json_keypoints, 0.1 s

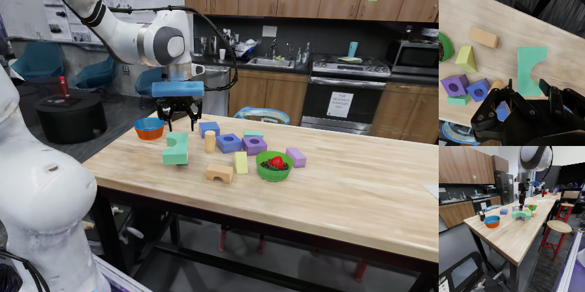R 461 33 124, 2 -1 -100, -50 87 -2, 66. Camera -141 -401 478, 78 38 -49, 45 -89 2
{"arm": {"points": [459.2, 34.6, 244.3, 483.0, -4.5, 125.2, 439.9, 70.3, 123.4]}}

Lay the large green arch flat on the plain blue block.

{"arm": {"points": [458.9, 33.5, 246.3, 481.0, -3.2, 126.2, 436.6, 70.7, 126.4]}}
